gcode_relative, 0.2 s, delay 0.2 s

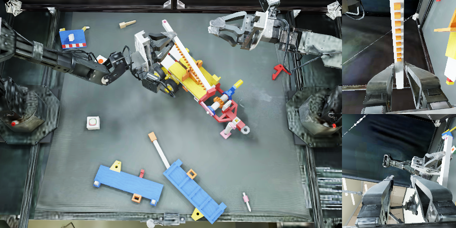R 102 -94 357, 20 98 3, 23 -1 -97, 31. L 158 3 225, 50 -86 -2, -7 -2 -100, 16. Camera -362 5 993, 35 0 -93, 1 -100 0

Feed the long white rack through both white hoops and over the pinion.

T1 G91 G1 X-3.5 Y-0.3 Z-10.3 A0.0 B1.7 C-2.0 S32.0
T2 G91 G1 X0.0 Y0.0 Z0.0 A0.0 B0.0 C0.0 S0.0
